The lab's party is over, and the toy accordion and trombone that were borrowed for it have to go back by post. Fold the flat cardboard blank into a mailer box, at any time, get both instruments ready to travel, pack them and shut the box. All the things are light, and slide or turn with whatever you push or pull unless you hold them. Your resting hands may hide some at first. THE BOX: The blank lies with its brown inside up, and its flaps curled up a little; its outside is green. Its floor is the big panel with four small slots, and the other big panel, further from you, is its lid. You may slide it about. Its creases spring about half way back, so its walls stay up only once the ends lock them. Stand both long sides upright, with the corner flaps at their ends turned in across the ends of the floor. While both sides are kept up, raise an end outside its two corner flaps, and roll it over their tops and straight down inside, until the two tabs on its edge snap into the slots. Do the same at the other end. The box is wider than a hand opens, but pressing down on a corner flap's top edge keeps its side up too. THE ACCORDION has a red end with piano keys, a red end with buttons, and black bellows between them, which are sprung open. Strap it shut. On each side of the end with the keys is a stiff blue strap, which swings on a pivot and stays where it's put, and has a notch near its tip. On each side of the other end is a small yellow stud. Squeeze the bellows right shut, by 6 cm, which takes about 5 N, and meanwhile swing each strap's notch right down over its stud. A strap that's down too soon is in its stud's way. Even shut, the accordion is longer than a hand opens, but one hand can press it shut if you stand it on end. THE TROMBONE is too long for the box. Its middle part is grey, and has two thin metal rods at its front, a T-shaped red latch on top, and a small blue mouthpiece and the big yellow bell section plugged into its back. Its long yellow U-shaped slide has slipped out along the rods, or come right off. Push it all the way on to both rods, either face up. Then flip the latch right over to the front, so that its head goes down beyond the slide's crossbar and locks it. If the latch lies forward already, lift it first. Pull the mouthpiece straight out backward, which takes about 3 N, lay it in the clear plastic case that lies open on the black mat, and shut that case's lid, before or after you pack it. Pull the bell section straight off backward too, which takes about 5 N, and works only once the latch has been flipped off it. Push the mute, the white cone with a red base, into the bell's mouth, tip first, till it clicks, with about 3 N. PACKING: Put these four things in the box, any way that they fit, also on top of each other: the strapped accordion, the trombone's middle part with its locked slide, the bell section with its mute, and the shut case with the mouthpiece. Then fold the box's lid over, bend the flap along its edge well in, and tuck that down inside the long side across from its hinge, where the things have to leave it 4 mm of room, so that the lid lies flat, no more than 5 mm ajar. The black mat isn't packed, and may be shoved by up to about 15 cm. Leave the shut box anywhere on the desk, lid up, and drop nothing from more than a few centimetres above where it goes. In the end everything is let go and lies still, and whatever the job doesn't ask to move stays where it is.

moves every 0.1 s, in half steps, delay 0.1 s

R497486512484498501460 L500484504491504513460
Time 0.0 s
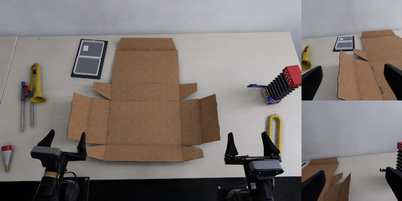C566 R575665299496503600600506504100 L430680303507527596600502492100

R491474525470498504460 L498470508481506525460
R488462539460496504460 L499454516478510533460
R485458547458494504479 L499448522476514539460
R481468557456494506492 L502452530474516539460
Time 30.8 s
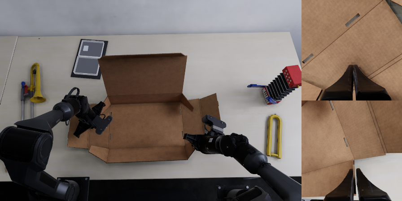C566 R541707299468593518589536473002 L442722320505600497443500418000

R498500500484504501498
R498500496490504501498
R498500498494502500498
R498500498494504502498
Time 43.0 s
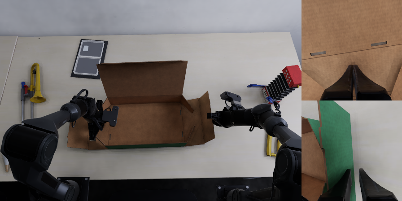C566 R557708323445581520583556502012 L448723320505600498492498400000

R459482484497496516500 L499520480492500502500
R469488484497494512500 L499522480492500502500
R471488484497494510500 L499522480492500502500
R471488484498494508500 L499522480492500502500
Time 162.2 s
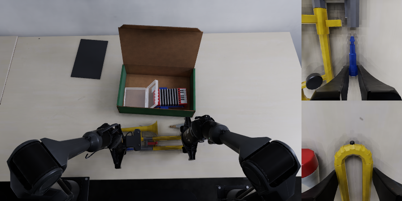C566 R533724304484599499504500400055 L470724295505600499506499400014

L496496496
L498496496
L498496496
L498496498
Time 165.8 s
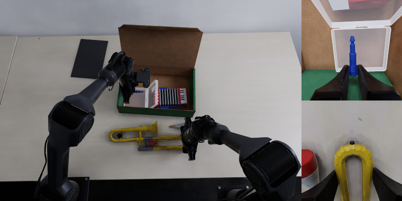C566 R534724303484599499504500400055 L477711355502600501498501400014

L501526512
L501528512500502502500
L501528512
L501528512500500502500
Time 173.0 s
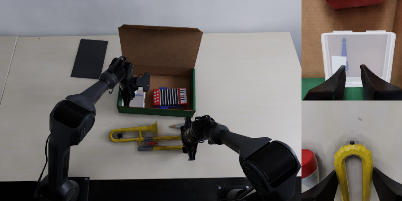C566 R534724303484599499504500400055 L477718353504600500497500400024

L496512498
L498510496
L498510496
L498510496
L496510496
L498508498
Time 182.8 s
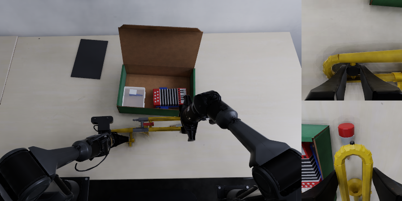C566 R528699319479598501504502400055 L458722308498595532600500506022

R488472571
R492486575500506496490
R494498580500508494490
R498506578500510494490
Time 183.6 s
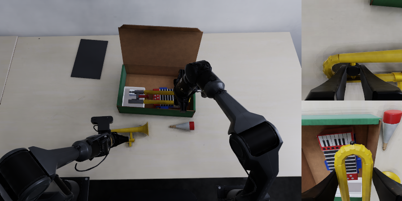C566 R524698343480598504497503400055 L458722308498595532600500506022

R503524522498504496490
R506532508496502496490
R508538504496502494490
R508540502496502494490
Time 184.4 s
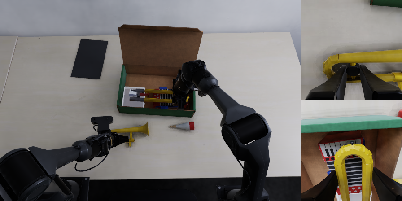C566 R525707347482598502494500400055 L458722308498595532600500506022

R506524504
R506526504
R506526504498498496490
R504520504
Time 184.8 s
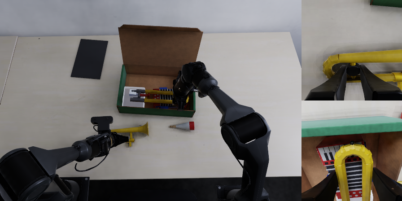C566 R525710347483598501493500400055 L458722308498595532600500506022

R504512502
R502506504
R502504504
R502504504
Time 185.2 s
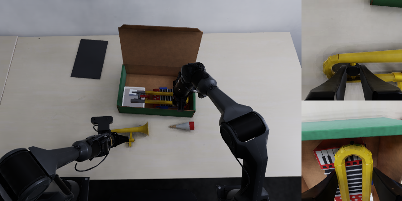C566 R525711347483599500494499400055 L458722308498595532600500506022

R502504504
R502502504
R502500504
hold
hold
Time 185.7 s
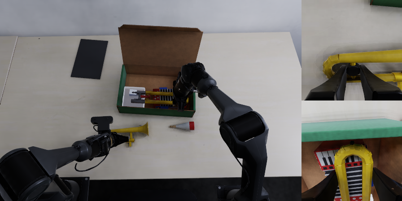C566 R526711347484599501494500400055 L458722308498595532600500506022

hold
hold
hold
R500500500500500500514
R500500500500500500509
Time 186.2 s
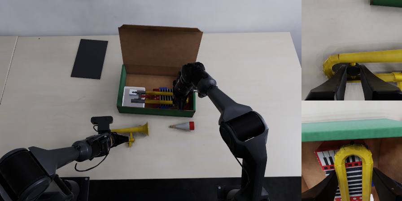C566 R526711347484599501494500400055 L458722308498595532600500506022

R500500500500500500507
hold
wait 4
R500476498
R500452498
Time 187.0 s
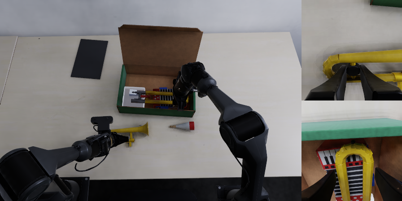C566 R526711348484599501494500400064 L458722308498595532600500506022

R529428484506494506500
R560416471515488511500
R563438446515486511500
R548466431513488511500
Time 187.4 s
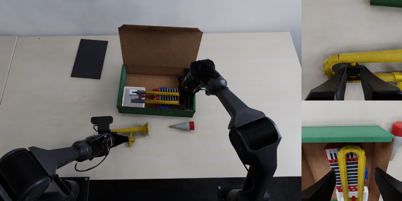C566 R532701345481598504498504400064 L458722308498595532600500506022

R532484422513490509500
R515490447510494507500
R513502447510496505500
R517512441510498505500
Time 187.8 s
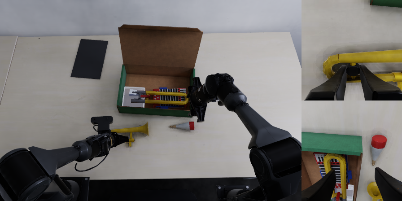C566 R538698334477597509504510401064 L458722308498595532600500506022

R520518433510498505500
R515514449508498506500
R512518465508500504500
R511522475508500502500
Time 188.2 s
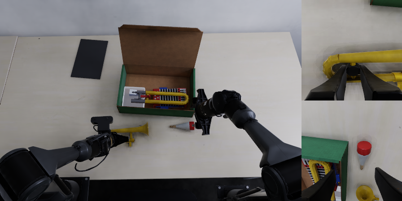C566 R542701323475596513506515401064 L458722308498595532600500506022

R511524479508500502500
R511522483508500502500
R507516488506502502500
R505514490
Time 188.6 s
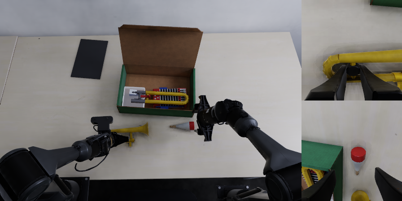C566 R544705320476596517507519402064 L458722308498595532600500506022

R505512490504502502500
R505512490
R505510490504502502500
R504510492
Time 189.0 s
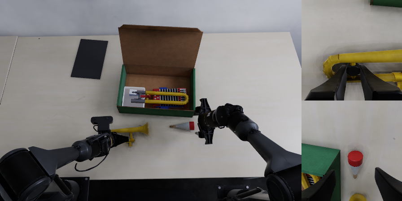C566 R545707319476595518507520402064 L458722308498595532600500506022

R502504494
hold
hold
hold
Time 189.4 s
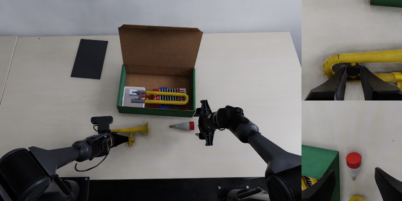C566 R545708318476595519507521402064 L458722308498595532600500506022

hold
hold
hold
hold
hold
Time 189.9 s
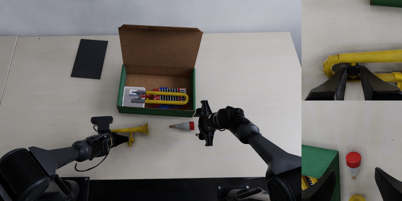C566 R545708318475595519506521402064 L458722308498595532600500506022

R494524506502502500485
R489542511502504500485
R489544511502504500493
R488544507
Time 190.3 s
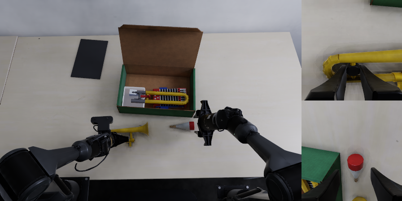C566 R545712320475594522503523403050 L458722308498595532600500506022

R488540505
R488538505
R490530503
R492526500
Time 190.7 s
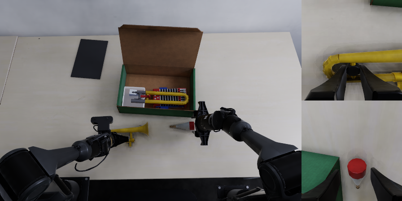C566 R544716321475594523502524403050 L458722308498595532600500506022

R492526498
R492526498
R492526498
R492526498
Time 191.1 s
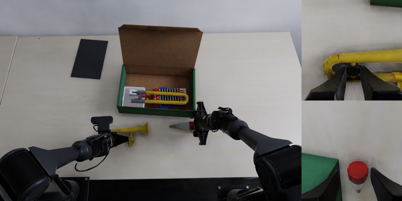C566 R543719322475594523502524403050 L458722308498595532600500506022

R492522496
R494516494
R496512494
R498512494
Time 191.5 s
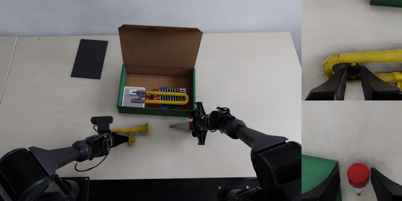C566 R542720322475594523502524403050 L458722308498595532600500506022

R498512494
R498510494
R498508494
R498504496
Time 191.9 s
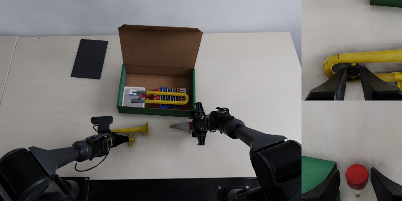C566 R542722322476594522503523403050 L458722308498595532600500506022

hold
hold
hold
R500500500500500500460
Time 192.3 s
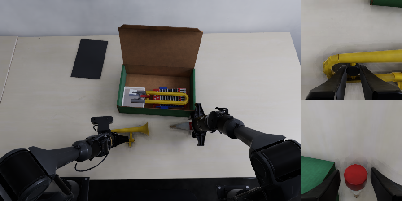C566 R542722321476595521503523403050 L458722308498595532600500506022

R500500500500500500460
R500500500500500500465
R500500500500500500465
R500500500500500500465
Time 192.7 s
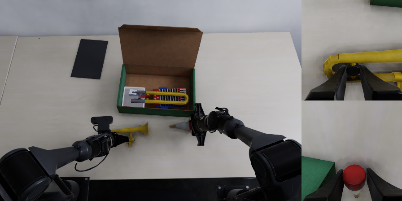C566 R542722321476595521503523403036 L458722308498595532600500506022

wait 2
R500484500
R500470500
R473460487497496510490
R451456481497492516490
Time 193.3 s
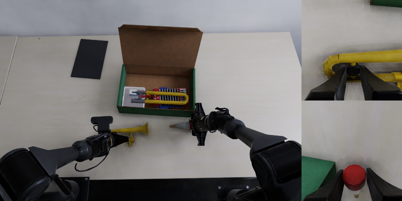C566 R542721321476595521503522403036 L458722308498595532600500506022

R443460481499488518490
R444472493499492516490
R450484503499494512490
R456490508501496510490
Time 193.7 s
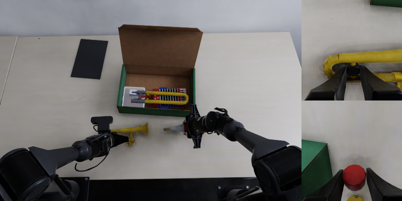C566 R534717317468593517505520402036 L458722308498595532600500506022

R462496506498496506490
R468498506498496506490
R472496508
R476496505
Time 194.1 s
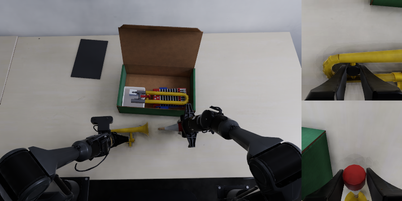C566 R529717318465592516506519402036 L458722308498595532600500506022

R476496505498498504490
R476496507
R480496507
R486494505
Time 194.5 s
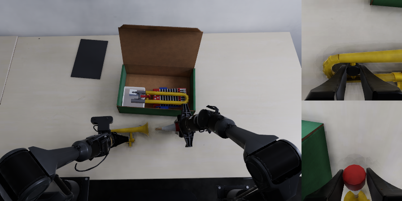C566 R526718318464592515508519402036 L458722308498595532600500506022

R490494505
R492492506
R492492506
R492492506
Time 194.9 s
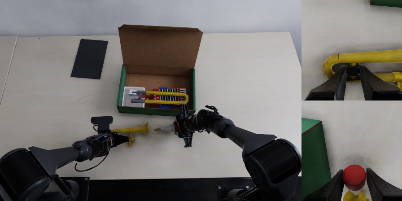C566 R525718318464592515508519402036 L458722308498595532600500506022

R494494504
R496496500
R498498500
hold
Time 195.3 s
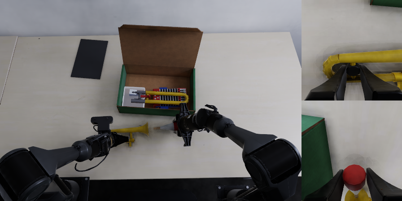C566 R525717319463592515507519402036 L458722308498595532600500506022

hold
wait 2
R480500499498500500490
R460500498
R448502497
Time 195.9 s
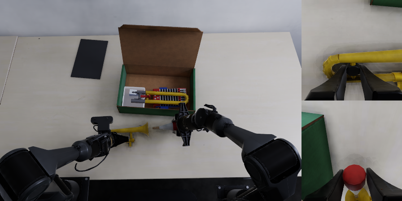C566 R521717319462591514506518402036 L458722308498595532600500506022

R448504495498496498490
R452504497
R454502499
R460502498
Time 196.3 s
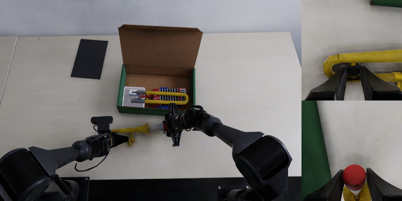C566 R513717318462592513507517402036 L458722308498595532600500506022

R464502498
R468502498
R472502498502500500490
R470500500
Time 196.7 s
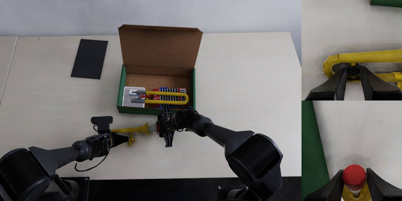C566 R507718317462592512507516402036 L458722308498595532600500506022

R468498502
R476498501 L508498504500502498490
R484496503 L514496505502502496490
R486492503504496502490 L524494507502504492490
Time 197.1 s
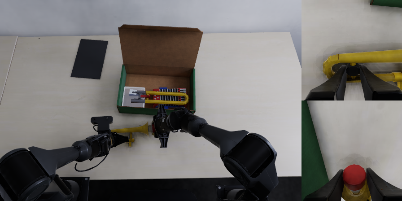C566 R503718317462592512506515401036 L458722308498595532600500506022

R486490503506496504490 L533490510503506490490
R488490503506498504490 L531490510503506490490
R490492505506498502490 L529492510503504490490
R494494504 L518494507504502494490
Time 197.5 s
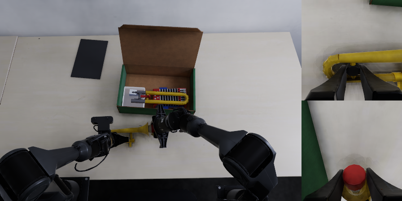C566 R502718317462592512507516401036 L459722308499595532600500505022

R498496504504498502490 L512496505502502496490
R500498504 L506498504500500498490
R500498504504498500490 L504498504
R502498504 L500498502500500500490
R506500504 L494500500500498504490
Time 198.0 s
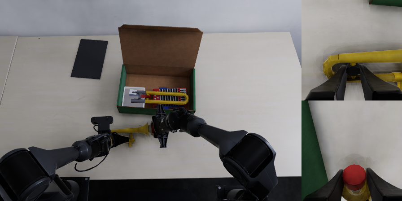C566 R502718317462592512508516402036 L459722308499595532600500505022

R508502504502500498490 L490502499
R508502502 L488502499498498504490
R508502502 L488502499
R506502502 L492502498
R506502502 L492502498
R506502502 L490502499
R506502502 L492502498
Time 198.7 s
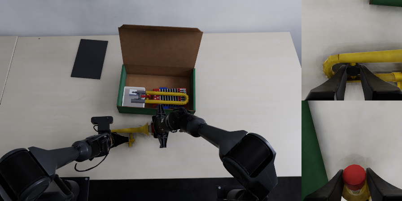C566 R502718317462592512507516402036 L458722308499595532600500505022

R506502502 L492502498
R504502500 L492502498
R504502500 L492502498
R504502500 L492502498
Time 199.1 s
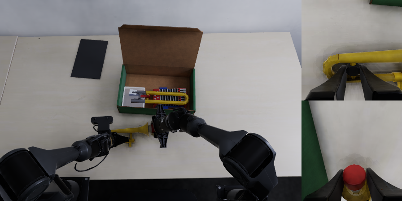C566 R502718317462592512508516402036 L458722308499595532600500505022

R504502500 L494502498
R504502500 L494502498
R504502500 L494500498
L494500500
L494500500
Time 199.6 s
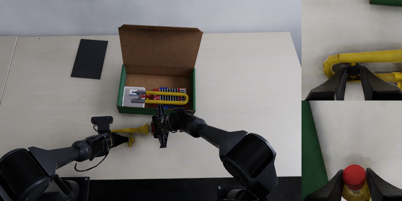C566 R502718317462592513508517402036 L458722308499595532600500505022

L494502498
L494502498
L496502498
L496502498
L496502498
L496500498
L496500498
R502500500500500500520 L496502498
R502500500500500500520 L496502498
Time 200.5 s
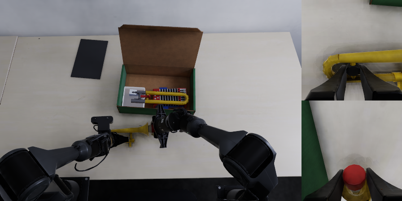C566 R502718317462592513508517402038 L458722308498595532600500505022

R502500500500500500516 L496500498
R492494500
R488494501 L506500500
R490494501 L506500500
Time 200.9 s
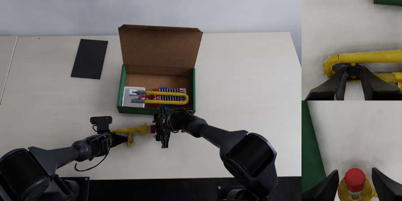C566 R504719317464592512508516402054 L457722308496595532600502506022

R490494501 L506500502
R512472499 L506500500
R534450496 L504500500
R534454494 L504500502
R542476492506486494500 L504500500
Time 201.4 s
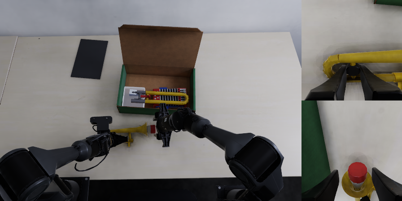C566 R505714317462591514507518402054 L457722308496595532600502506022

R546492491513472487500 L504500500
R548496493521462485500 L494480500
R548494497523460485500 L484460499
R542494500521464487500 L500438508508502496490
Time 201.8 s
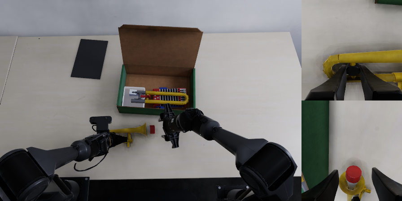C566 R513711315465593515526525407054 L454721307494595530600504505022

R534492502521470489500 L531422524517502487490
R530492504520472491500 L556410539527502480490
R522496505514482493500 L556426539523504481490
R522496505514482493500 L563430549521504481490
